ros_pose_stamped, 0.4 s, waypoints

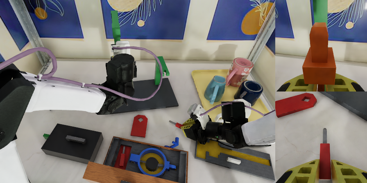R 298 -163 27, 42 75 -52, 87 -50 -2, 12. L 454 89 238, 98 20 -5, 20 -98 -3, 8. Camera -81 -9 606, 70 4 -71, 5 -100 -1
right_pose: {position: {x: 0.2984, y: -0.1629, z: 0.0271}, orientation: {x: -0.757, y: -0.431, z: -0.420, w: 0.253}}
right_gripper: {position: 0.0124}
left_pose: {position: {x: 0.4541, y: 0.0886, z: 0.2379}, orientation: {x: -0.722, y: -0.063, z: -0.684, w: 0.079}}
left_gripper: {position: 0.0078}

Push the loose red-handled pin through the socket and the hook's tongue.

right_pose: {position: {x: 0.3449, y: -0.1458, z: 0.0874}, orientation: {x: -0.679, y: -0.505, z: -0.490, w: 0.211}}
right_gripper: {position: 0.0003}
left_pose: {position: {x: 0.4518, y: 0.0895, z: 0.2558}, orientation: {x: -0.721, y: -0.072, z: -0.686, w: 0.070}}
left_gripper: {position: 0.0000}
